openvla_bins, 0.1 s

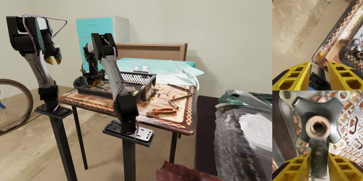R -285 -34 924, -8 90 43, 54 -33 78, 29. L -525 -180 875, -6 73 68, 98 -9 18, 31. Camera 373, -1 -93 -37

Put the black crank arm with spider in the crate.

128 131 129 129 128 128 0 128 128 128 128 128 128 85
